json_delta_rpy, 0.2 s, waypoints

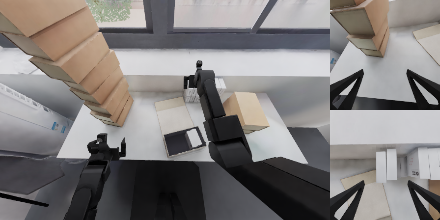R 658 -151 185, 52 -1 -85, -2 -100 0, 100. L 342 274 148, 82 10 -56, 2 -99 -16, 99. Base. Camera 216 23 650, 50 0 -86, 0 -100 0

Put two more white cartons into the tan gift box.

{"right": {"position": {"x": 20.9, "y": -1.2, "z": -6.2}, "rotation": {"roll": -0.2, "pitch": -0.6, "yaw": 0.2}}, "left": {"position": {"x": 0.1, "y": 0.0, "z": -0.1}, "rotation": {"roll": 0.0, "pitch": -0.1, "yaw": 0.0}}, "base": {"forward": -0.2, "left": -0.1, "turn_left": 0.0}}
